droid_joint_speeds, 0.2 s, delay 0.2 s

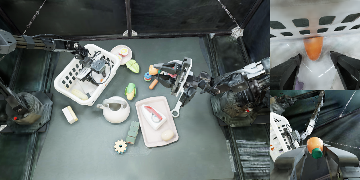R joints 3 -21 64 24 -54 -85, 47 -94 265, 26 96 12, 34 -21 92, 28. L joints 40 9 36 -40 44 104, 150 147 22, -28 -39 -88, -82 57 0, 47. Camera -317 -25 862, 44 0 -90, -3 -100 -2

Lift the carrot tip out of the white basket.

[0.00, 0.00, 0.00, 0.00, 0.00, 0.00, 0.88, -0.06, 0.05, -0.04, -0.01, -0.03, -0.04, 0.20]
